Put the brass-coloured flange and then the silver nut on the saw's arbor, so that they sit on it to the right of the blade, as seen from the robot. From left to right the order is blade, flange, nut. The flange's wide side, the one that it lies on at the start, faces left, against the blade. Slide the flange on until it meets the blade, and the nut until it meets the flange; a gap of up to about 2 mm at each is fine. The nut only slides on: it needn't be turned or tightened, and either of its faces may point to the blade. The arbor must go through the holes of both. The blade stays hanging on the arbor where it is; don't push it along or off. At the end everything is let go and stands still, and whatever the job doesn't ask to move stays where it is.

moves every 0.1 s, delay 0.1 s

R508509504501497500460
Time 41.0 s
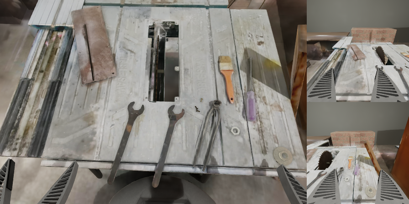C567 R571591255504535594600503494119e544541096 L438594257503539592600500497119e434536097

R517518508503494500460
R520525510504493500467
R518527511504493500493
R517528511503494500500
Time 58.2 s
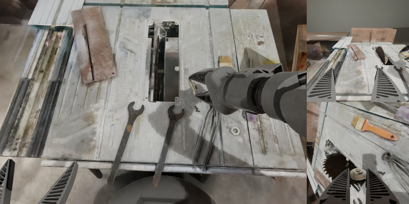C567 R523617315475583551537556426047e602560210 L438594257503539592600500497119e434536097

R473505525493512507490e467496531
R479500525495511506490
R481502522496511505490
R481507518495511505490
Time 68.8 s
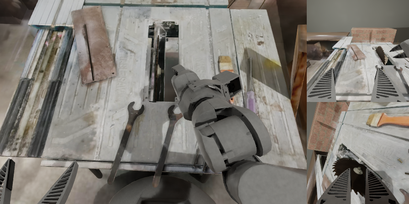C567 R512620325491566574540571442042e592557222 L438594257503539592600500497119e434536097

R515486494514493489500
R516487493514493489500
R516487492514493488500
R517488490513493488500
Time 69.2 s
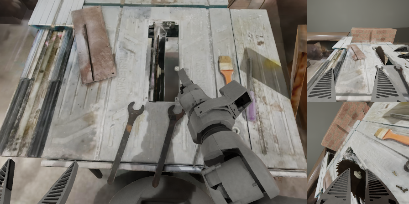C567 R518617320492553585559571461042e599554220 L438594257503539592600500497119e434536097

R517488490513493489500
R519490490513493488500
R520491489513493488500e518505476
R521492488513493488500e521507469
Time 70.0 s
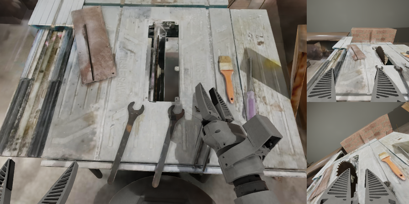C567 R530611308485525596586551500042e612552205 L438594257503539592600500497119e434536097

R529507475509491485500
R530509474508491485500
R530507475508491485500
R520504485505495491500e513492474
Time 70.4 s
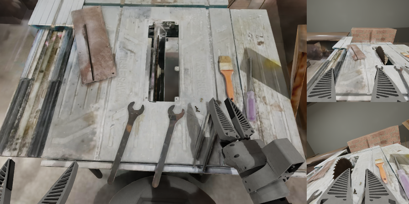C567 R540613298476518596593531517042e619549192 L438594257503539592600500497119e434536097

R520506485503494491500e512490474
R522512476503490489500
R521509482503493491500
R519508486502493492500
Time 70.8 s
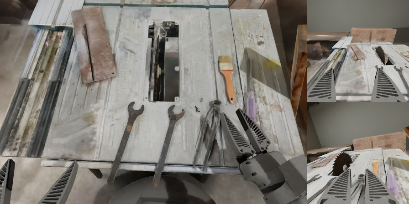C567 R547616291469517593594517528042e624544183 L438594257503539592600500497119e434536097

R514509485502491493500
R517508488502492493500
R511503493502494495500
R507503495502494497500
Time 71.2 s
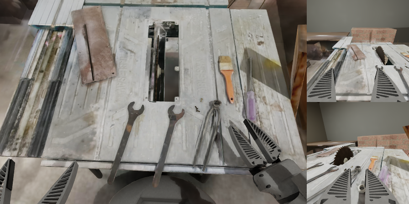C567 R553621285461520590592508538042e626540178 L438594257503539592600500497119e434536097

R505505496502494497500
R505506497501495497500
R504504498501496498500
R503502499501496499500
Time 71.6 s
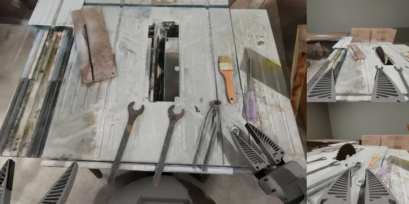C567 R554624282455521587589504545042e626539178 L438594257503539592600500497119e434536097

R502502499501497499500
R502501499501497499500e500498508
R501501499501497499500e500498508
R501495505503497499500
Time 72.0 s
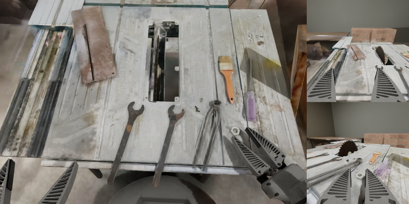C567 R556627280452522585587502549042e626539178 L438594257503539592600500497119e434536097

R500496503
R499497502
R498496501
R499496501
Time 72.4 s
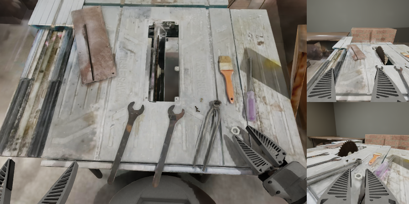C567 R556627281450522584586501551042e626539180 L438594257503539592600500497119e434536097

R499496501
R499496501
R499497501
R499498501
hold
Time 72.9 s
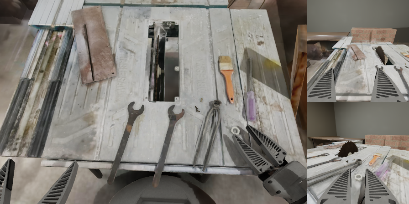C567 R556627281450521584586501551042e626539180 L438594257503539592600500497119e434536097

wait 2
R499501501500497500500
R498503503500494500500
R501503505500495500500
R501504504500495500500
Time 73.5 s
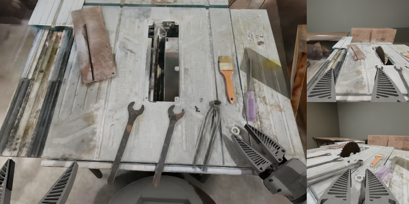C567 R555627282446521581583500556042e626539181 L438594257503539592600500497119e434536097

R500505504499494500500
R500504504499495500500
R500503504500495500500
R500505503500494500500
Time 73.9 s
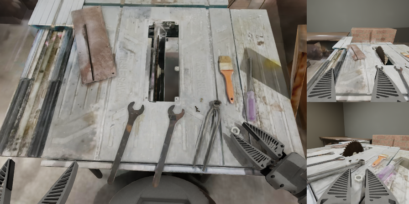C567 R555628283439521576578501562042e626540183 L438594257503539592600500497119e434536097

R500505503500495500500
R500505502
R500505502
R501506500
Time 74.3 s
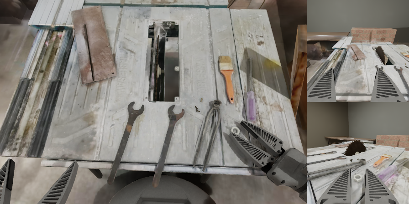C567 R555629284435521573575500567042e625542185 L438594257503539592600500497119e434536097

R501506500
R501507500
R500506500
R500505499
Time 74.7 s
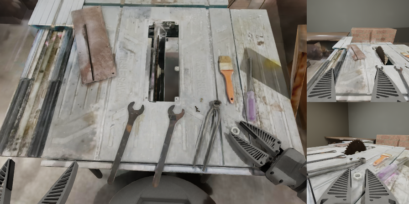C567 R555631285435521573575500567042e624543186 L438594257503539592600500497119e434536097

R501505500
R502505500
R501505500
R501505500e499505494
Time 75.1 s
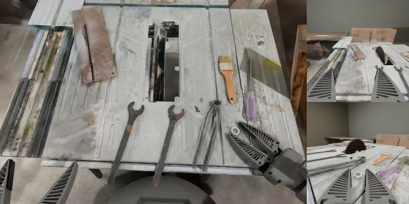C567 R554632285435521573575500567042e623544186 L438594257503539592600500497119e434536097

R501506499e499505493
R503512493
R501510495
R500500500500500500500
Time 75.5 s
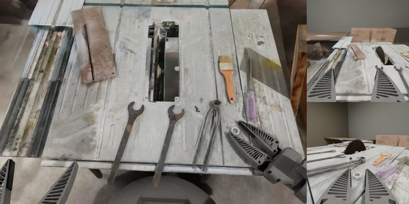C567 R554632285435520573575500566042e623546185 L438594257503539592600500497119e434536097

hold
hold
hold
hold
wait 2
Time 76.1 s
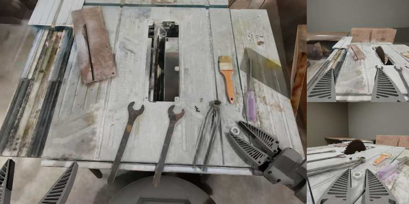C567 R554632285435520573575501566042e623546185 L438594257503539592600500497119e434536097

R500502499
R499504497
R499504498500500500470
R500503498500500500470
R501504498500500500484
R501503498499500500489
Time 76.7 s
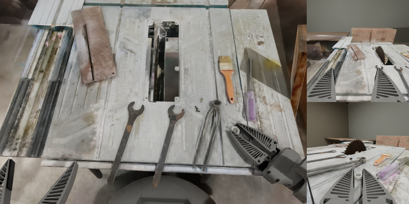C567 R554632285435519573575500567024e622547185 L438594257503539592600500497119e434536097

R501503498499500500489
R502503498499500499489
R502503499
R502503499
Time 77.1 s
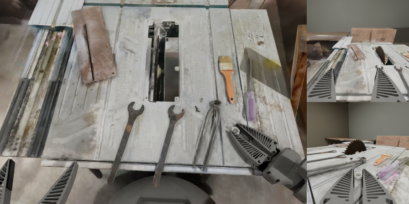C567 R554632285434519573574500567024e623547185 L438594257503539592600500497119e434536097

R501503499
R501503499
R501503499
R501503499
R501503499
R501503499
R503495498
R505486498
R506478501498505503490
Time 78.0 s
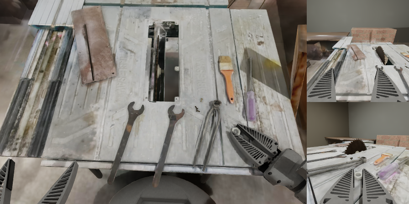C567 R554631284434520573574500567024e623545184 L438594257503539592600500497119e434536097

R505474503497510507490
R500477503495513510490
R496480505494514511490
R493483507493514511490
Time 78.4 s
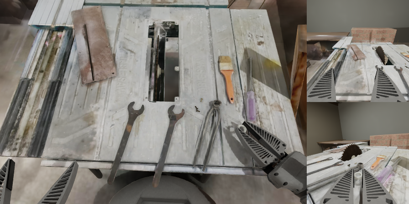C567 R555623285443518580582511556024e626540180 L438594257503539592600500497119e434536097

R491485509493514512490
R488486511492514513490
R485488511492513513490
R482489512492513513490
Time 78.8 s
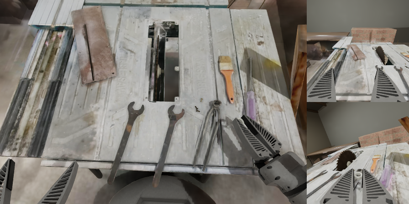C567 R552618289457519588588530536024e626539180 L438594257503539592600500497119e434536097

R481489515492512513490
R478492514491511513490
R477492516491511513490
R475492518491511514490
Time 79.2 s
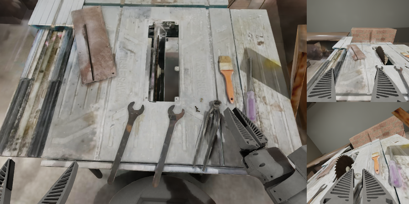C567 R545616294469523592586548516024e624543184 L438594257503539592600500497119e434536097

R475492519491511514490
R475493519490511514490
R475494519490510514490
R474495519490509513490e483517518
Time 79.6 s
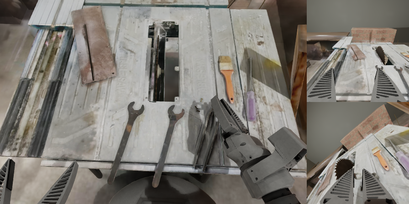C567 R537615302479532593576564495024e619548193 L438594257503539592600500497119e434536097

R475496520489509513490e481517517
R475506514486509513490
R474505514487509513490
R475502517488509512490
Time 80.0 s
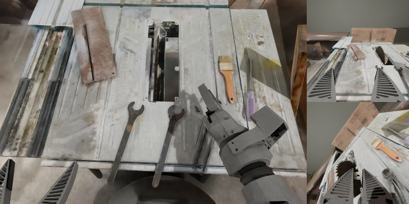C567 R528615310485543589562574474024e612554202 L438594257503539592600500497119e434536097

R477501519488508512490
R479502520487508511490e476511518
R479503519487509511490e474511517
R480512513486508511490
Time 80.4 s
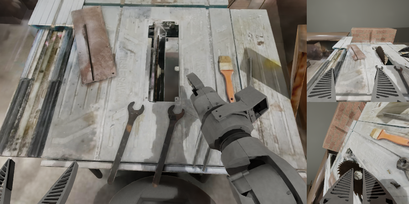C567 R520615318487556582544577454024e603558211 L438594257503539592600500497119e434536097

R481511514486508511490
R482510516486508510490
R482511515485508509490
R484511514485509509490
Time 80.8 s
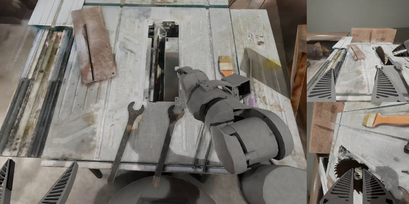C567 R513620324486569571526571435024e593560218 L438594257503539592600500497119e434536097

R485509515486509509490
R490505509492505506490
R492505507492504505490e488491514
R494507507490505505490e487490515
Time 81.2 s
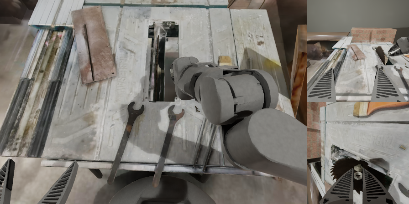C567 R508624329484579560512561422024e584561224 L438594257503539592600500497119e434536097

R495501514493506504490
R495501508496504503490
R496503504495503503490
R497504504495503503490
